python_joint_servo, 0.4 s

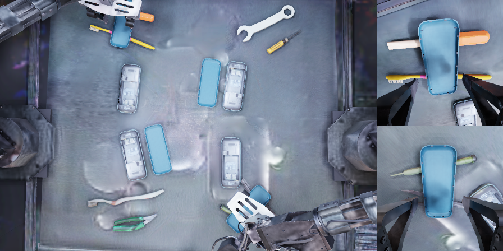R joints 28 8 25 0 56 -19, -165 -161 50, 0 0 -100, 68 74 0, 63. L joints 50 21 6 -1 64 -26, 324 189 53, -2 1 -100, -25 -97 0, 62. Camera -5 -17 858, 7 2 -100, 1 -100 -2
right.servo_j([0.488, 0.145, 0.443, 0.002, 0.971, -0.339])
right.gripper.move(0.063)
left.servo_j([0.876, 0.369, 0.105, -0.009, 1.111, -0.453])
left.gripper.move(0.062)

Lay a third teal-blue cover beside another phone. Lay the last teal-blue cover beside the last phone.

right.servo_j([0.503, 0.158, 0.430, -0.003, 0.959, -0.341])
left.servo_j([0.875, 0.379, 0.084, -0.004, 1.103, -0.483])
left.gripper.move(0.063)
